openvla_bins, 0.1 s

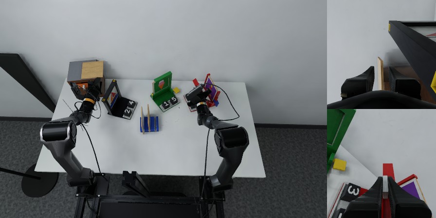R 182 -111 1022, -7 -71 70, 72 -52 -46, 8. L -347 -148 989, 14 -82 55, -3 55 83, 24. Camera 1001, 1 -47 -88

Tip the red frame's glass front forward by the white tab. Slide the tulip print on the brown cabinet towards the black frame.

129 128 128 126 127 129 0 127 128 128 128 128 128 60
